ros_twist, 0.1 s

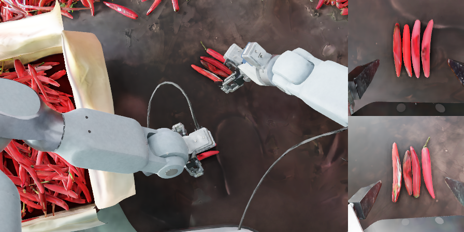R 473 -197 47, 31 40 -86, 79 -61 0, 101. L 251 -83 49, 8 -25 -97, -95 -30 0, 101. Camera 167 -20 1242, 15 -2 -99, -11 -99 0

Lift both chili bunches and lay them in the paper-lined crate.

right_twist: {linear: {x: 0.017, y: -0.002, z: 0.002}, angular: {x: 0.00, y: -0.03, z: 0.00}}
right_gripper: {position: 0.101}
left_twist: {linear: {x: 0.000, y: -0.002, z: -0.011}, angular: {x: 0.00, y: 0.00, z: 0.00}}
left_gripper: {position: 0.101}
